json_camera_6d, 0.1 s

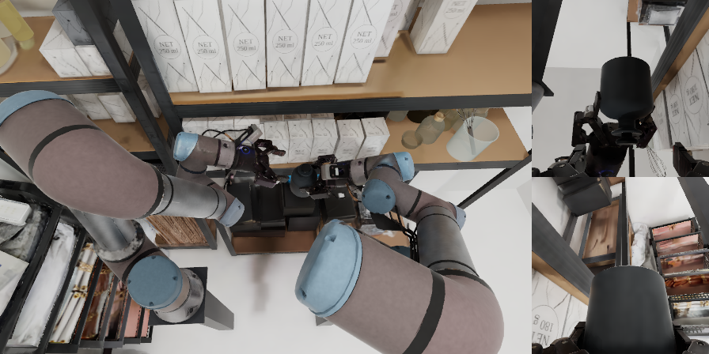R 122 5 949, -78 10 62, -27 83 -48, 82. L 61 -32 877, 91 15 38, -7 -86 51, 87. Camera 876, -2 -50 -86
{"right": {"position": [0.122, 0.005, 0.949], "rotation": [0.568, 0.543, 0.618, -0.274, 0.833, -0.481], "gripper": 0.082}, "left": {"position": [0.061, -0.032, 0.877], "rotation": [-0.407, 0.488, 0.772, -0.069, -0.859, 0.507], "gripper": 0.087}}

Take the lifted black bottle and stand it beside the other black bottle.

{"right": {"position": [0.122, 0.005, 0.949], "rotation": [0.569, 0.543, 0.618, -0.274, 0.833, -0.480], "gripper": 0.060}, "left": {"position": [0.096, -0.026, 0.892], "rotation": [-0.407, 0.490, 0.771, -0.074, -0.859, 0.507], "gripper": 0.064}}
